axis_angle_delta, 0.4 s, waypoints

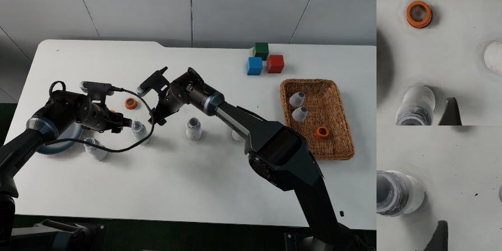R 383 107 122, 20 35 -92, 79 -61 -6, 73. L 304 255 164, 25 -4 -97, -11 -99 2, 58. Camera -4 1 858, 41 4 -91, 4 -100 -2

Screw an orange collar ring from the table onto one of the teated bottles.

right position: -12.1 7.3 1.9; rotation: 0.88 -0.44 0.16 25.8; gripper: 7.4
left position: 8.4 5.6 -6.5; rotation: 0.01 0.53 0.84 23.0; gripper: 7.0
